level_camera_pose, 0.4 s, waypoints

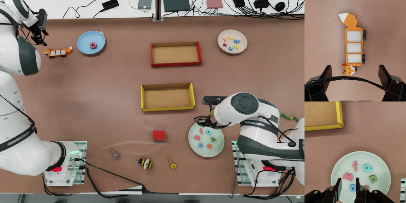R 256 785 146, -1 100 2, 100 1 -4, 29. L -686 799 692, 0 100 -1, 10 -1 -99, 80. Camera 938, -2 94 33, 100 2 0
R564696286499600502600501496029 L328700423500600499510499401080

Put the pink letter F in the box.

R566699286500600500600500494030
